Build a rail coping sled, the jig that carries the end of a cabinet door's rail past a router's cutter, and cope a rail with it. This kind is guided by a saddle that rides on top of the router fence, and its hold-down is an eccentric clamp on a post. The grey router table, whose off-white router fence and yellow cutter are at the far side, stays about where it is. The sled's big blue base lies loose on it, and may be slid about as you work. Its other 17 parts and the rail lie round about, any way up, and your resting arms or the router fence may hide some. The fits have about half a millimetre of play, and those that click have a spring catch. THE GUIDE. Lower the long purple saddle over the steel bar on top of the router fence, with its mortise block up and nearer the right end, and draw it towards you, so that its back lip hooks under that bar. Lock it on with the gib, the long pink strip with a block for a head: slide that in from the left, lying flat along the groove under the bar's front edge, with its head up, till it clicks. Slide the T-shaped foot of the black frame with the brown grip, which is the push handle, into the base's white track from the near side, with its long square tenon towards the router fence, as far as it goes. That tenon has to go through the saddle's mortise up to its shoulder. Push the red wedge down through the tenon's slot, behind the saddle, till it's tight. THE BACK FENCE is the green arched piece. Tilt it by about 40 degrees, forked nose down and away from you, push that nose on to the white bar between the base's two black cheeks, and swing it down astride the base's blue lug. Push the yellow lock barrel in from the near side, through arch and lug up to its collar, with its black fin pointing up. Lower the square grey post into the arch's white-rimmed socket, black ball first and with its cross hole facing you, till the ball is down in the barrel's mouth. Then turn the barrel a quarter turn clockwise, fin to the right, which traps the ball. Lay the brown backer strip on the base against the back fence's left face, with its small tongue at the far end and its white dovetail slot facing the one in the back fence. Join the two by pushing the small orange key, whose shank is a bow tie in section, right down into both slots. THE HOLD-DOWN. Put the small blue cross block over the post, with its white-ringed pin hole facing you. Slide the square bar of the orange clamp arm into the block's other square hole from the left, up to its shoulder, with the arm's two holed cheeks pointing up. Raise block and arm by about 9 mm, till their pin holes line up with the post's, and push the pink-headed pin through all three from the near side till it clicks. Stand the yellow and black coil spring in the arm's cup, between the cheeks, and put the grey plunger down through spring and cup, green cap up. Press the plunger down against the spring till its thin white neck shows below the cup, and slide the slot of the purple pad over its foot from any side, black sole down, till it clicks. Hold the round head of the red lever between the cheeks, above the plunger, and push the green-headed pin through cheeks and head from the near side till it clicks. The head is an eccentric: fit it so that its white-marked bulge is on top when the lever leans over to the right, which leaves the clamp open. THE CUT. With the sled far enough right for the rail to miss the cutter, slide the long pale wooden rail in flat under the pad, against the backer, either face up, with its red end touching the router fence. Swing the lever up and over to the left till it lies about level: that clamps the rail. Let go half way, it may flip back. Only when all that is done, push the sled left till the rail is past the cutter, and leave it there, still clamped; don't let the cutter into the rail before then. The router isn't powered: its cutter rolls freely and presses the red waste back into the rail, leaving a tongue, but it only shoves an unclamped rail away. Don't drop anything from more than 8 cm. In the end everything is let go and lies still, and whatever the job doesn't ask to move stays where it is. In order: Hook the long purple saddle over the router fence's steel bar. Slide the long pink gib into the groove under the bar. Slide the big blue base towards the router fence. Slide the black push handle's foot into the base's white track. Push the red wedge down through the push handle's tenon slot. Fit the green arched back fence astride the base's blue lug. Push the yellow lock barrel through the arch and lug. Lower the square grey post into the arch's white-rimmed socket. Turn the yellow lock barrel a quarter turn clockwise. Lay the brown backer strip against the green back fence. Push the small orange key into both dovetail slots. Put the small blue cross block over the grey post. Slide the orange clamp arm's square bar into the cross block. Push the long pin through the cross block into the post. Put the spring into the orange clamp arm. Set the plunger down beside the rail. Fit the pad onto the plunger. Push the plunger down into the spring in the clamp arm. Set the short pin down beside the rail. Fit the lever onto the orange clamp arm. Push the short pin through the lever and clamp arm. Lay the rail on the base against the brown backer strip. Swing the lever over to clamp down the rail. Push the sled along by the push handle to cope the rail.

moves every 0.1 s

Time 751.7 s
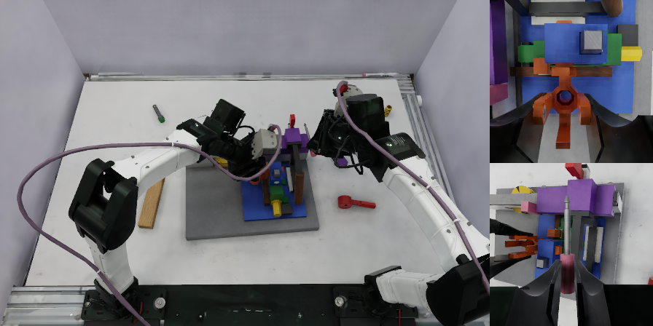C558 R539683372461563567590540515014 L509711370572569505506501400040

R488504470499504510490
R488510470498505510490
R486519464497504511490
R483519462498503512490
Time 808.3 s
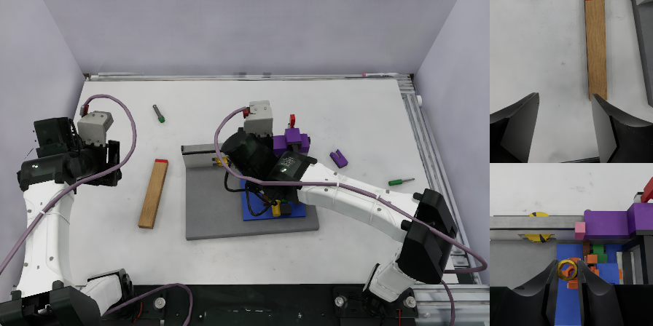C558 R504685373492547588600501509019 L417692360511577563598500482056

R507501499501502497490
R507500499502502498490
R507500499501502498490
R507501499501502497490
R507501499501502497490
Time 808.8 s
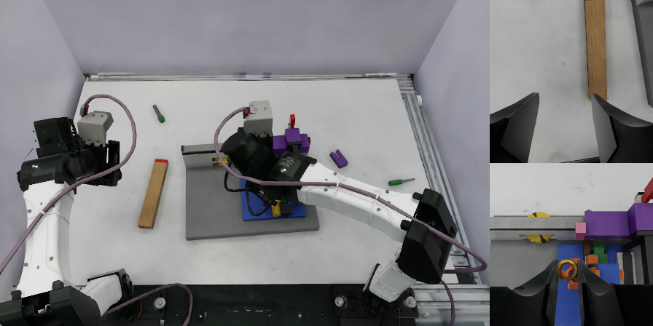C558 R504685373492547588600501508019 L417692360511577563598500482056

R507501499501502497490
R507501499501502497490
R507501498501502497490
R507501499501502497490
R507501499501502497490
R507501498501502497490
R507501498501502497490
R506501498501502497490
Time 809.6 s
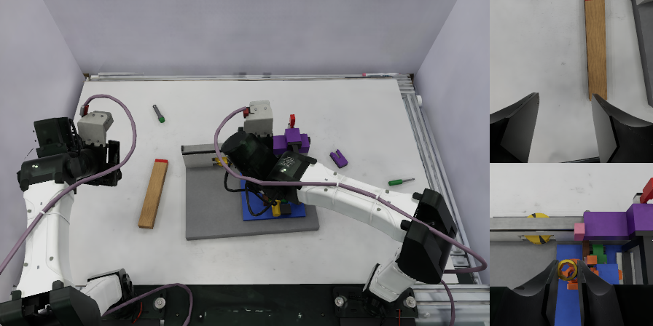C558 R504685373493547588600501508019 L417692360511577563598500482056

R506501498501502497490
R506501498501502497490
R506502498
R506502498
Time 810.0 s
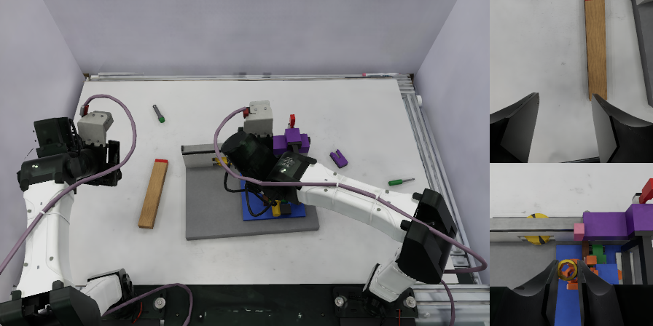C558 R504685373493546588600501508019 L417692360511577563598500482056

R506502498
R506502498
R506502498
R505502498
R504501499
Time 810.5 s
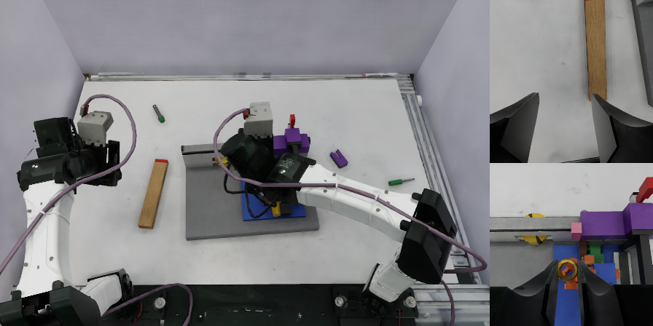C558 R505685373495546589600499507019 L417692360511577563598500482056

R503500499
R503500499
R503500499
R502502499
R502504499
R502507500
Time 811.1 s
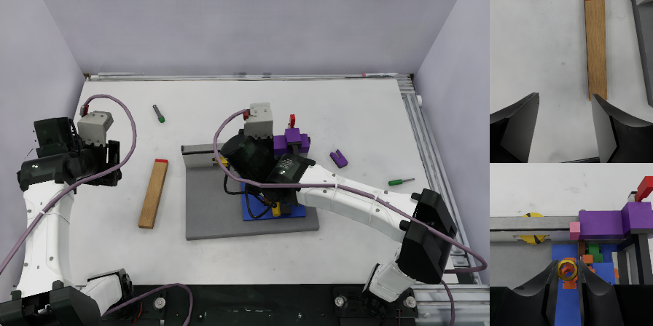C558 R505686373495546589600498506019 L417692360511577563598500482056

R502507500499500500490
R501506501
R500504501
R499504502
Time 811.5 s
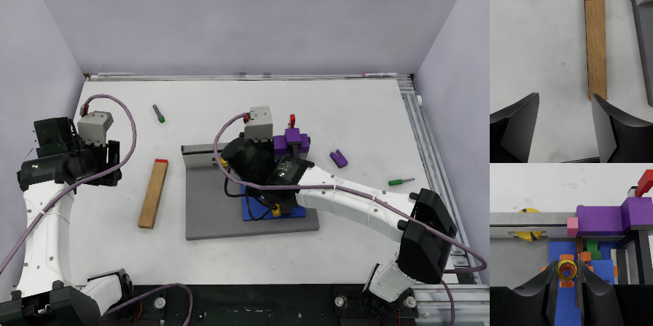C558 R506689372496547588600497506019 L417692360511577563598500482056

R499503502
R499501502
R499500502
hold
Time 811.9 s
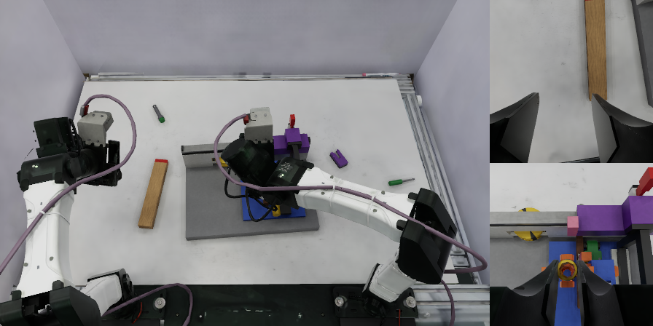C558 R506689372496547588600497506019 L417692360511577563598500482056

R499499502
R499499502
hold
hold
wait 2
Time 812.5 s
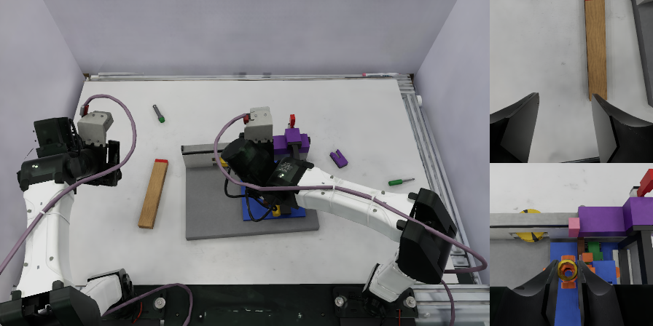C558 R506689373495546589600498506019 L417692360511577563598500482056

hold
hold
R499504499
R499507500
R500507500
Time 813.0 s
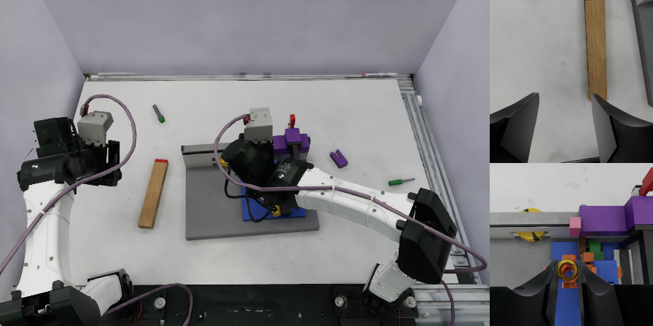C558 R505690372495546588600498507019 L417692360511577563598500482056

R500508500
R500508501
R500508501
R500509501
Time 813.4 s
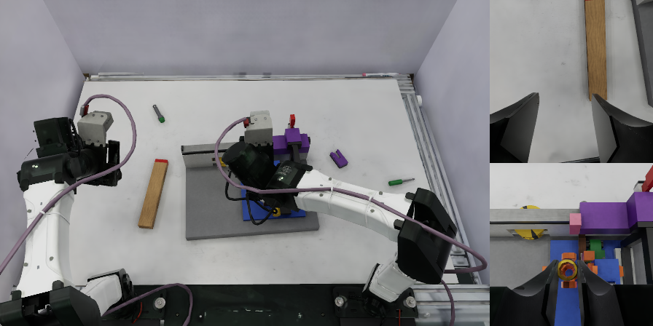C558 R505692372495547588600498507019 L417692360511577563598500482056

R500509501
R500509501
R500509501499500499490
R500510502
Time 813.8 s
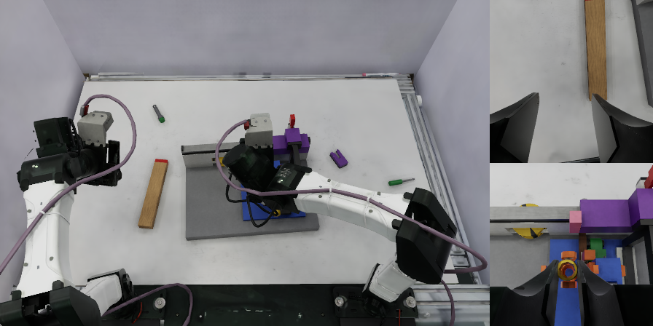C558 R505694372495547588600498507019 L417692360511577563598500482056

R500509502
R500512502
R501512502
R501511502
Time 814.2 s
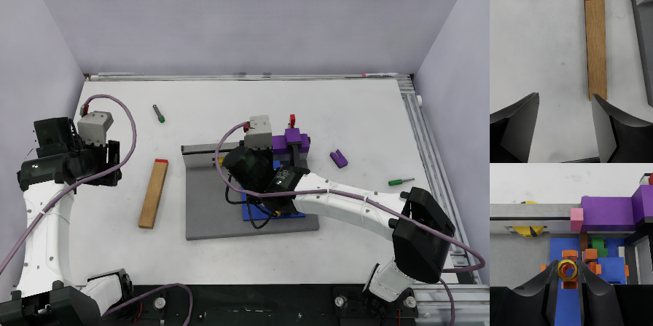C558 R505696372494547588600498507019 L417692360511577563598500482056

R501511502
R501511503
R501510502
R501512502
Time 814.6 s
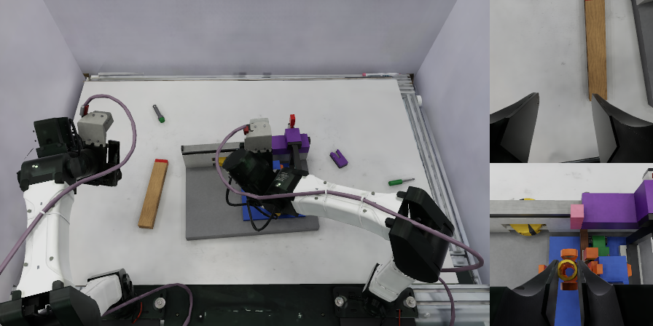C558 R505699372494547588600498507019 L417692360511577563598500482056

R501512503
R501511503
R502512502
R501512502
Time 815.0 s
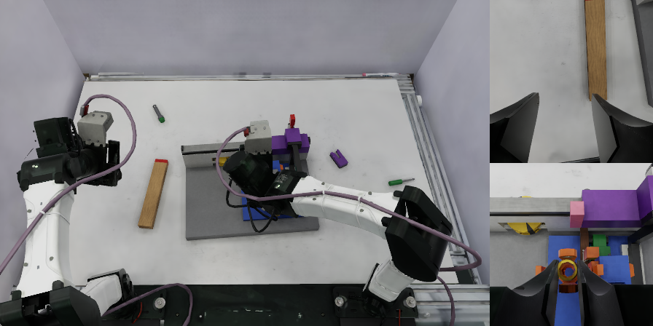C558 R506701372495547588600498507019 L417692360511577563598500482056

R501511502
R501508502
R501506502
R501504502
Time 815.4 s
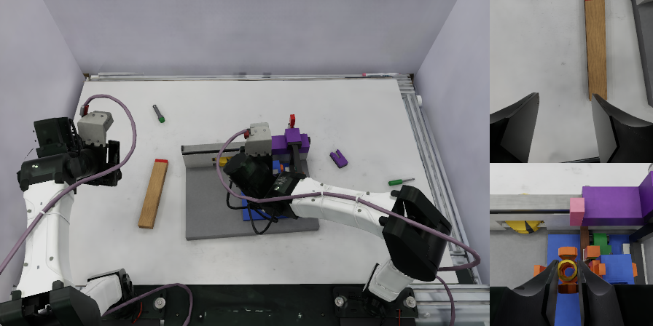C558 R506703372495547588600498507019 L417692360511577563598500482056

R501503502
R501503502
R501504502
R501503502
R501503502
R501504502
R501504502
R501503502
R501503502
R501504502
R501503502
R501503502
R501503502
R501503502
R501503502
R501503502
R501502501
